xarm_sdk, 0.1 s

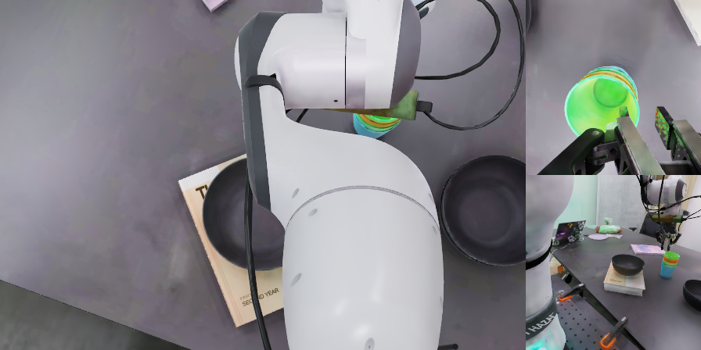R 687 37 164, -2 -13 -99, -7 99 -13, 31. Camera 335 88 1061, 21 5 -98, 25 -97 0
arm.set_servo_cartesian([686.9, 37.4, 163.5, -172.3, -1.5, -176.3])
arm.set_gripper_position(295)

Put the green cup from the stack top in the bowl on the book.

arm.set_servo_cartesian([690.8, 35.5, 151.5, -172.2, 0.1, -176.5])
arm.set_gripper_position(294)
